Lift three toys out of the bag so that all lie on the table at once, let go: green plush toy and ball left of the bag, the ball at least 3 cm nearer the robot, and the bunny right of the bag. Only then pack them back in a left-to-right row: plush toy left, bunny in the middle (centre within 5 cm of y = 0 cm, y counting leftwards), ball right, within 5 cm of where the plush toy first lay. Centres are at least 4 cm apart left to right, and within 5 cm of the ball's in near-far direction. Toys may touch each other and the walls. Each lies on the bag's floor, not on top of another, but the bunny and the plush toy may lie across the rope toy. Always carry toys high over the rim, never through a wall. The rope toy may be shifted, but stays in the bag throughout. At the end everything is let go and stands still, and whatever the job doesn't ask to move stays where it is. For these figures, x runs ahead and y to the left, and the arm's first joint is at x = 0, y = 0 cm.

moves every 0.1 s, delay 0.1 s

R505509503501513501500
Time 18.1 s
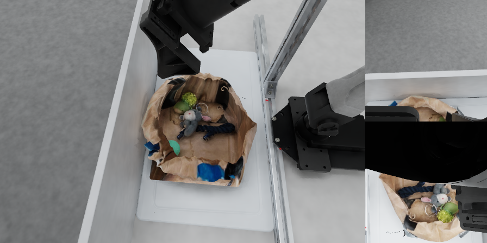C563 R491571319424564509512500599074

R509518507502527501500
R516535504500536499500
R521551502498541495500
R527563503498543491500
R531566502499544489500
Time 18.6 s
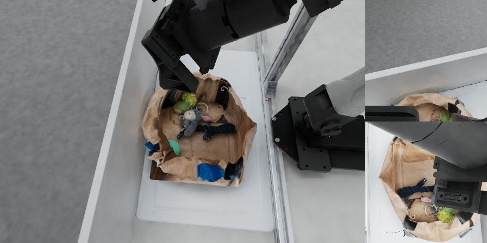C563 R494578316428563528537500593074

R531566502498543489500
R533566501498543489500
R533561501497541491500
R532555499497540493500
R530551499497537494500
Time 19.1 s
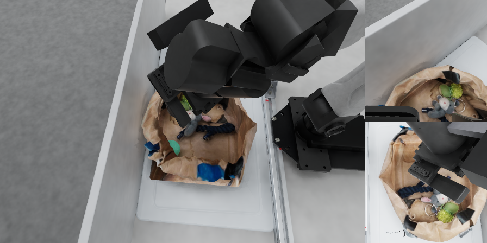C563 R500596312450570551573503568074

R529548499497534495500
R528545500498531495500
R528543501499529494500
R527541502501526493500
R526539503502522493500
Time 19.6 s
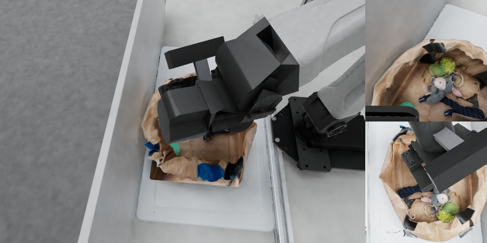C563 R504608308471575559592506538074

R523529504502516494500
R521521506503510494500
R519515506503506493500
R519515506503504492500
R519515506504503492500
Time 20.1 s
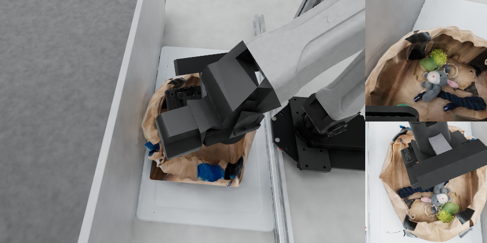C563 R505613308479576562597508524074

R519515506504502491500
R517513505503501492500
R511507504502500495500
R505502502
hold
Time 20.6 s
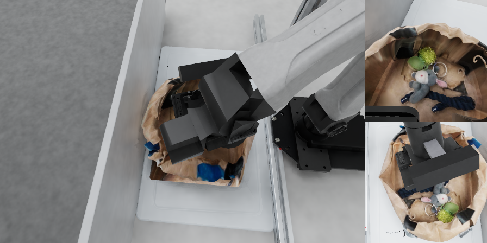C563 R510617309486575564598500522074

hold
R498499500
R498499500
hold
R487502519506500505500
R475504538511500509500
R473515545513501509500
R473522544512501507500
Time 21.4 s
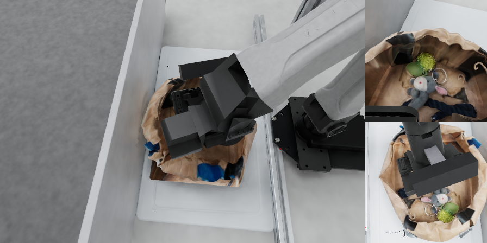C563 R509619315485572568598501520074

R480528528508500503500
R486531515504499501500
R491524509502499500500
R495519507502499499500
R494511507
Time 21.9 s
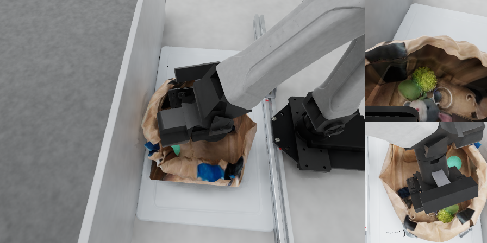C563 R507630323487567573598499518074

R494505506
R494502505
R494501504
R495501504501499501494
R496501504501499501494
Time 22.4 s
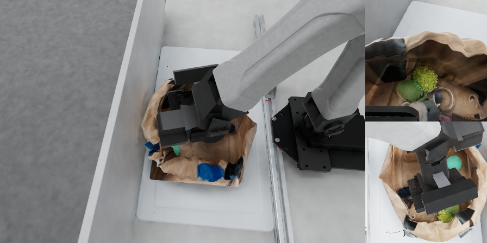C563 R507632324487567574598498519072

R496502504501499501490
R498501503501500500494
R499501501501500500460
R500501500500500500460
R499500500500500500460
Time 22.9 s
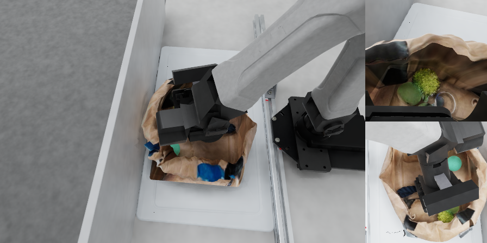C563 R506632325486565574598499519042

R500500499500500500466
R500500499500500500466
R500500499500500500466
R501484495
R503468491500500499490
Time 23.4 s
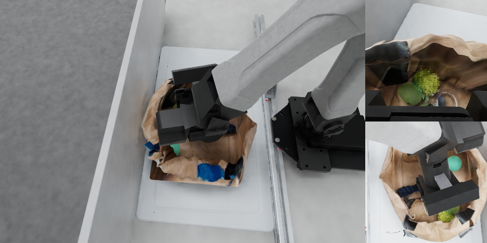C563 R506632325486565574598499519035

R503453489501500498490
R500440487
R499434488502500502490
R503435490
R504436492503497499490
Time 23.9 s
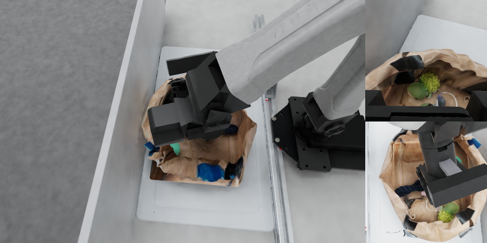C563 R505618321486565575598496521035

R503435493502495498490
R494433506498491503490
R486432519495487507490
R488448543494483507490
R488464558493479507490
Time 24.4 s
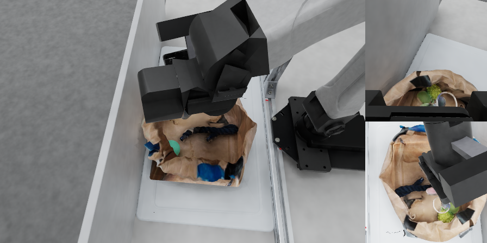C563 R502597324480565573596498528035

R489483564494476505490
R491497563495472503490
R486506562497470503490
R482508563498470505490
R480516560502471507490
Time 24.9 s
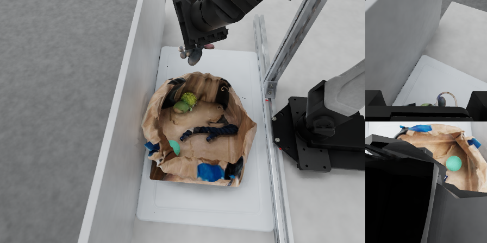C563 R505595355470570565592502540035

R477526556505473508490
R480547540506476505490
R482558528507479505490
R485555513506484505490
R486548506505487505490
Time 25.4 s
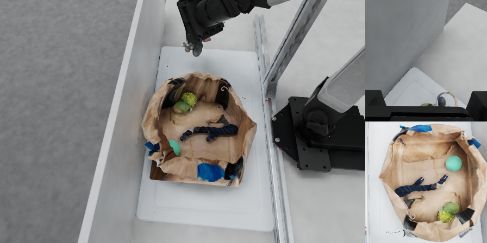C563 R506616375459570559583501556034

R485532502505491506490
R486522502504494506490
R489515499503495505490
R491513496501496504490
R492507495500496503490
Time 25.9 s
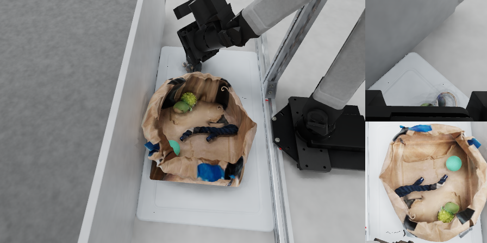C563 R506632374457570557579499561034

R493503496500496503490
R494500495499497503490
R495501494499497502490
R496502494498497501535
R496502494498497501535
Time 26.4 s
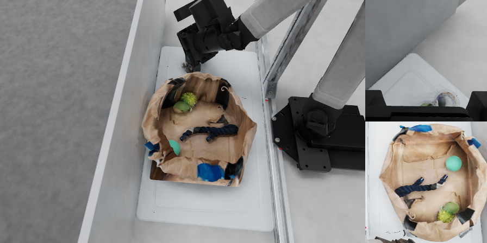C563 R506633375455568558579499562035

R496502494498497501533
R497502495499497501512
R498501496
R498500498
hold
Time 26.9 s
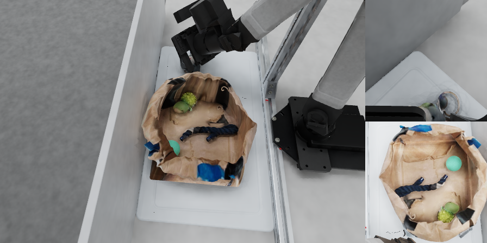C563 R505633373453568556577501563069

hold
hold
R501485501496502499500
R502470502493504499500
R503448496495509499500
R502426492499514501500
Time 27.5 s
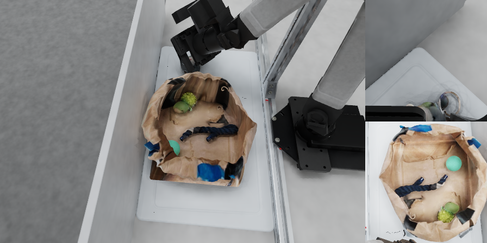C563 R505632372455572553577501564069

R505419476505519503500
R509425461509522502500
R518445446511523500500
R526458443512524498500
R528472443514523498505
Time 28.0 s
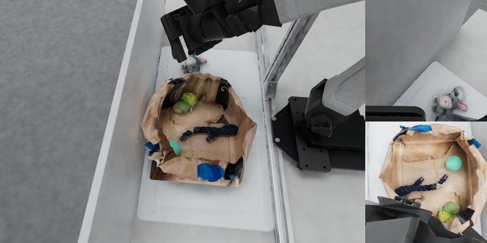C563 R500606356455564562582501557069

R527478445515523499505
R521488448515521504500
R515496452514519509500
R515516461511516510500
R514526472508515512500
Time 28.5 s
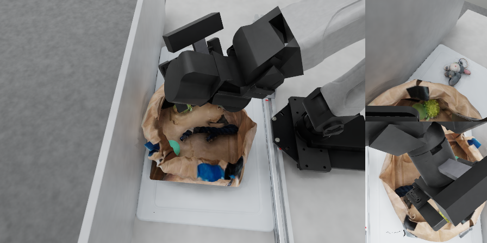C563 R503606326462556574586493550074

R514527484507513512500
R516530491507510510500
R513518499506508507500
R507504504504506507500
R500492508503505508500
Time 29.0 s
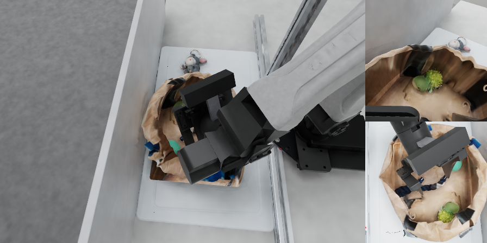C563 R508620316465551579590494543074

R499490509504504506500
R500490508504503505500
R500491508504503505500
R501492507503502503500
R501494505502502502500
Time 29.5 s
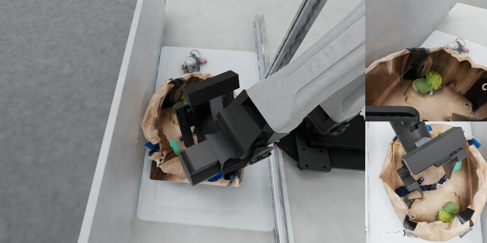C563 R508619317465547581591498541074

R502495504
R501497502
R500497501
hold
hold
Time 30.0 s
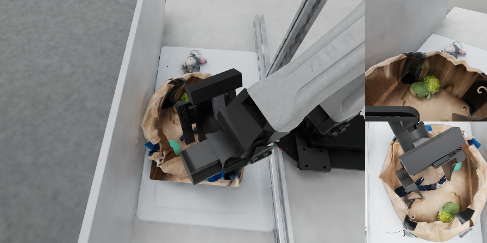C563 R509617318466545582592498539074

hold
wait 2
R485504510503500504500
R471508520506501507500
R467514528508501509500
R468520530509500508500
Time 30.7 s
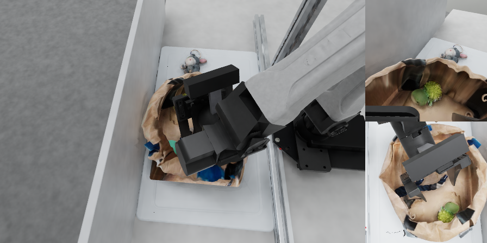C563 R505618322466542584593502536074

R476526526508498504500
R480526523508497503500
R483524516506496502500
R487522512505497501500
R492518509504497499500
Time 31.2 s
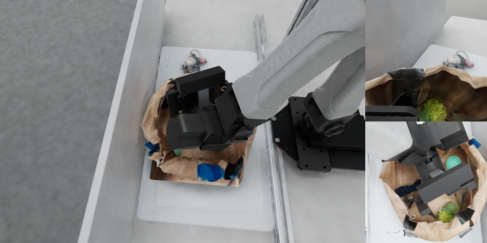C563 R501627333466534588594502535074

R497516508504498497500
R500513506503498496500
R500510503503499496500
R500508501502499497500
R500508500502499497500
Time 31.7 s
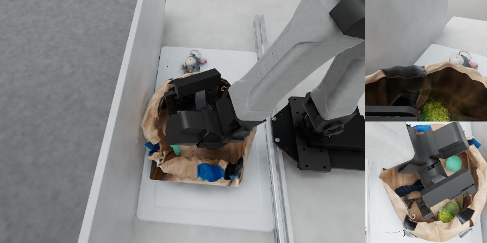C563 R500630336466533588593500536074

R500507500502499497500
R500507500502499497500
R500506500
R499503499
R498501499500499500460
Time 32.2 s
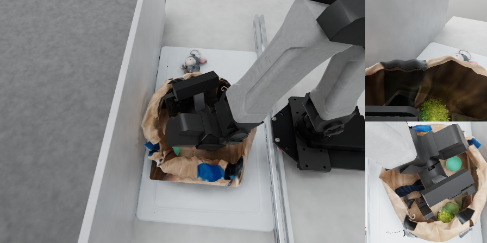C563 R501632336466532589593497536074

R499500499500499500460
R500501500500499500460
R501501499500500500460
R502501500500500500460
R502502500500500499460
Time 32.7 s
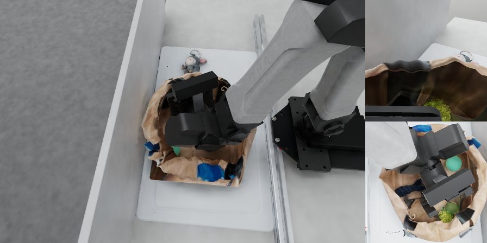C563 R500632336466532588593498537056

R502502501
R502501500
hold
R503489493499499499490
R505477487497498498490
R507465478497495499490
R504455471496493501490
R500455463494490503490
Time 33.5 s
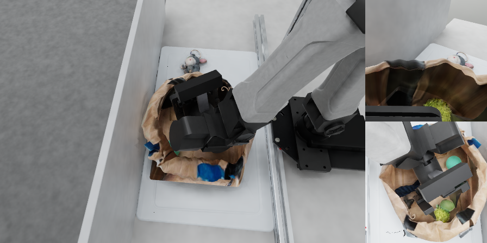C563 R503627332464533587591494540056

R500459460492488502490
R500461460493485500490
R500461461493483499490
R497458459493481499490
R495455457494478498490
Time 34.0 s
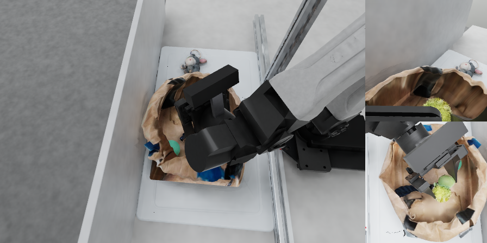C563 R503613318448535578583498556056

R492451451495474497490
R490449446496470497490
R486452435496466498490
R483455426496463500490
R481470417497462500490
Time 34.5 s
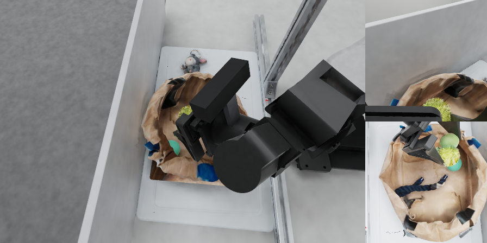C563 R499597299426538555560500580056

R479480410498461500490
R479496409498460501490
R479509409498459501490
R480520415496459502490
R482530421495459503490
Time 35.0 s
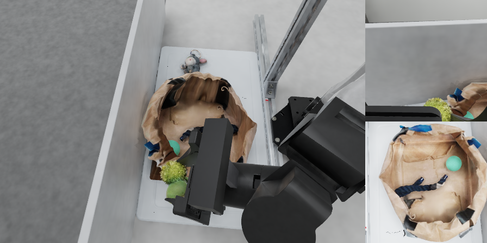C563 R493598270410541518518497598056

R487543434496460503490
R489549442495461504490
R491546459494467504490
R491541472494473505490
R491528483494481505490
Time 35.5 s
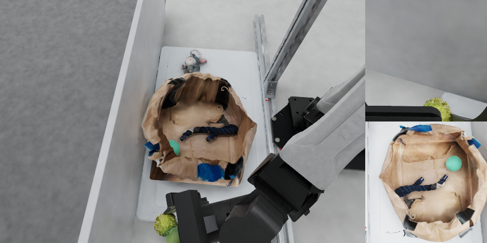C563 R492624254413547483478495598056

R492519487494487505490
R494510489495490504490
R495508492496493503490
R496503493497495502490
R497500494498496501490
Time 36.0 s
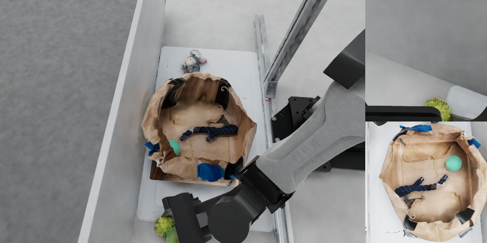C563 R491635254415546474469496595056

R499499495498496500490
R499499495498496500490
R500499495498496500518
R500500495498497500518
R500500496499497500518
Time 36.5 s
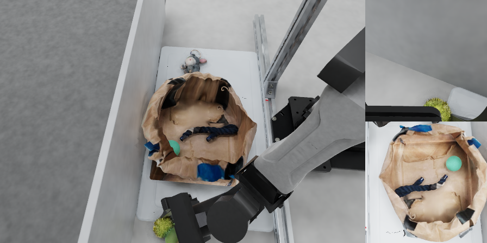C563 R490635253415545472467497595065

R500501497
hold
hold
hold
R498489504505503498500
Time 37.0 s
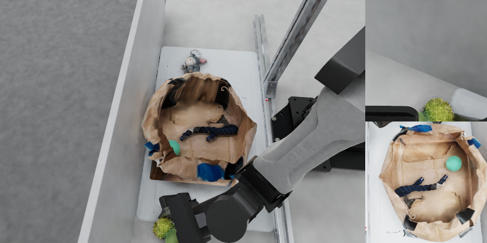C563 R490635252416545470465498594074

R497479507509506496500
R500457503512505495500
R501435499512505496500
R509427510508500496500
R518434526505495495500
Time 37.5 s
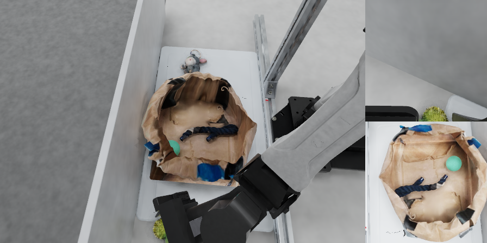C563 R489623251417550474466493594074

R528454548503492492500
R530469559501490491500
R535484564499488490493
R539493561498485490493
R537498557496484492495
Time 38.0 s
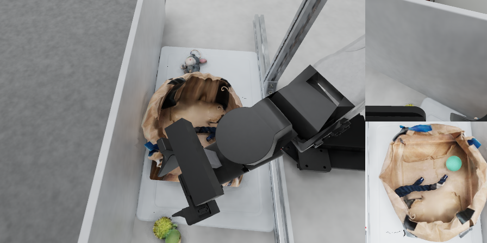C563 R493601271418548468463497593067

R534499554495484494500
R529509552497486497500
R524517549499487499500
R521531537501489500500
R517538527503491501500
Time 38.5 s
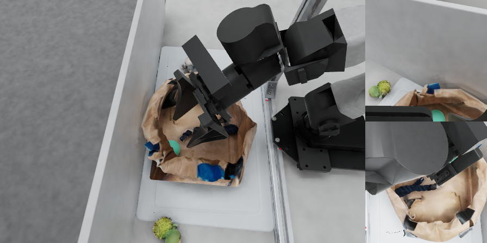C563 R499602300420548463459502591063

R515543516503492499500
R513542512502495498500
R505522508502497500500
R500505504502497503500
R495494500502497505500
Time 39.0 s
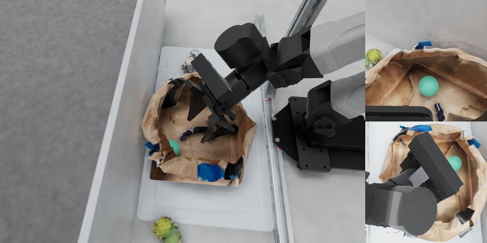C563 R506619307426554460455505589063

R495493500502498505500
R496495500501499503500
R498496500
R499497500
R499497500
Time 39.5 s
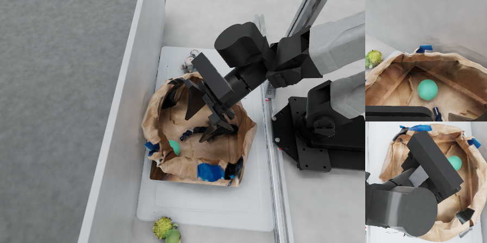C563 R505618307425552459453503588063

R499497500
R499497500
R499497500
R499497500
R499498500
R499498500
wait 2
R479498497500503508500
R458498493500505515500
R453512488499505514500
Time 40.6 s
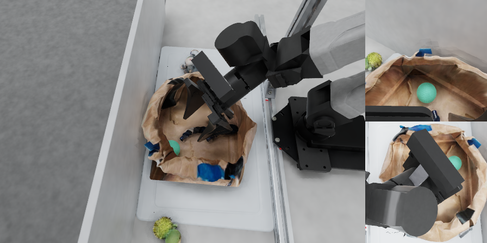C563 R502617306423548459452500588063

R460527487497505509500
R473531492497505505500
R480528495498504503500
R487521496498504501500
R493521496498504499500
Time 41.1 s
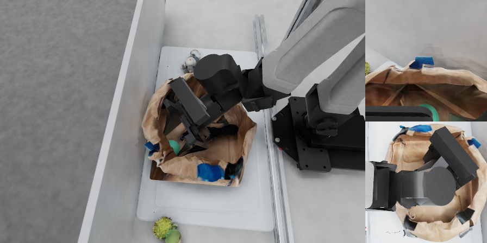C563 R492628300421544456451500587063

R496514498499504498500
R497510501499504498500
R498506502500504499500
R498506503500504499500
R500508503500504498500
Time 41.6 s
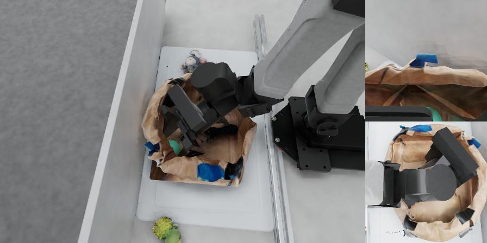C563 R490631299421542455451500587063

R501509502499504497500
R502509502499503497492
R502505501499502498492
R501503501500501499460
R501502500500501499460
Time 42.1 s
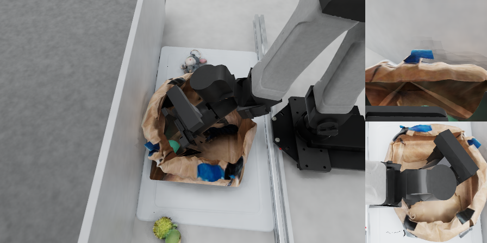C563 R490633300421543457453501588048

R501502500500500499460
R502502499500500499468
R502501500500499499469
R502501500500499500469
hold
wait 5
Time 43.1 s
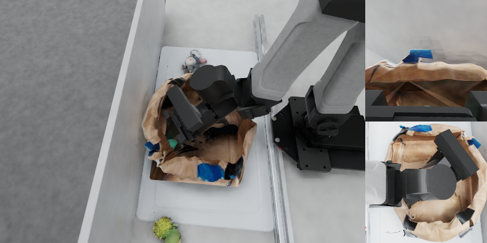C563 R490633300421544458454502589032

hold
hold
R514498499500501495490
R529497500499502490490
R536486501500504489490
R535476504500507490490
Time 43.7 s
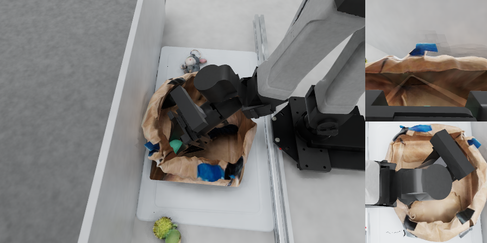C563 R494632299422546458454503589032

R529468506501510492490
R528468508501514492490
R529468508501519491490
R527466509502522491490
R525457509503530494490
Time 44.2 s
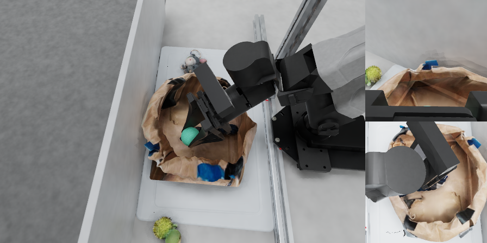C563 R502615300417545467463500593032

R521446511504537498490
R519447493503540503490
R518453480502544506490
R518476461499541505490
R515489455498541507490
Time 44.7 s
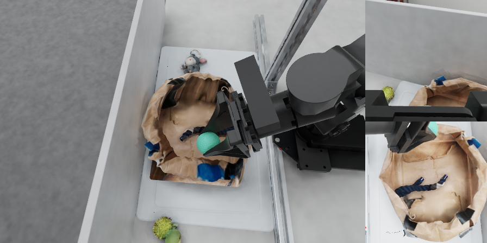C563 R509596286410542489486496599032

R510514457496539507490
R506528464493537510490
R500541481490534511490
R496548484489529511490
R495545488488521510490
